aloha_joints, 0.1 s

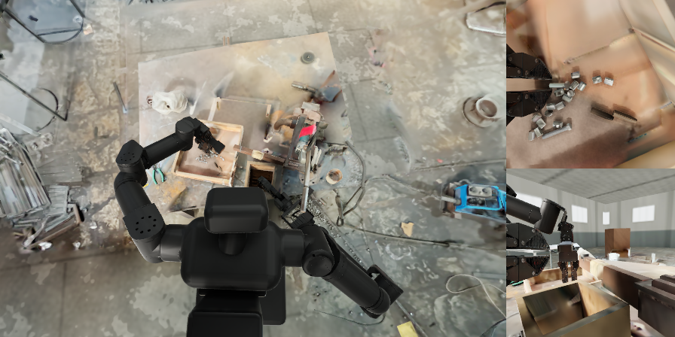R joints 50 -51 10 -138 -109 1 10, 278 -79 210, 70 70 -14, -10 -10 -99, 10. L joints -67 39 -91 -78 -16 8 -67, 484 210 25, 0 0 -100, -83 55 0, 17. Camera 1 -44 1254, 30 1 -95, 6 -100 1
[-1.161, 0.676, -1.594, -1.357, -0.286, 0.141, -1.167, 0.16, 0.865, -0.884, 0.174, -2.416, -1.897, 0.013, 0.180, 0.09]

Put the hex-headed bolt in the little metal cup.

[-1.161, 0.678, -1.594, -1.377, -0.287, 0.159, -1.173, 0.15, 0.865, -0.884, 0.174, -2.416, -1.897, 0.013, 0.180, 0.09]
